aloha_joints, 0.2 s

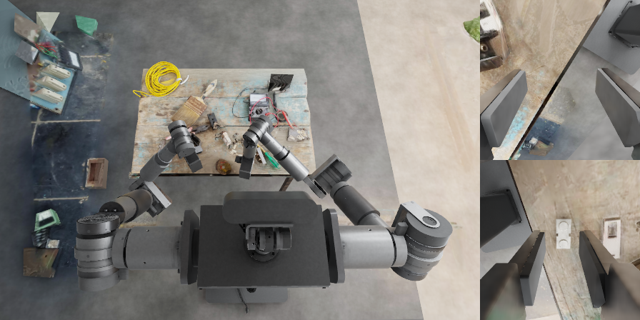R joints 144 -107 -132 -66 27 115 -25, 363 6 28, 0 0 -100, 97 -23 0, 22. L joints -113 -91 140 -124 -26 137 -8, 362 239 108, -1 0 -100, -86 -50 1, 44. Camera -43 55 1203, 35 -1 -94, 0 -100 1
[-1.979, -1.580, 2.450, -2.163, -0.460, 2.387, -0.137, 0.55, 2.509, -1.866, -2.312, -1.151, 0.476, 2.003, -0.439, 0.27]

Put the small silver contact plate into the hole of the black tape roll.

[-1.980, -1.580, 2.450, -2.163, -0.464, 2.387, -0.140, 0.56, 2.510, -1.866, -2.312, -1.150, 0.476, 2.002, -0.438, 0.26]
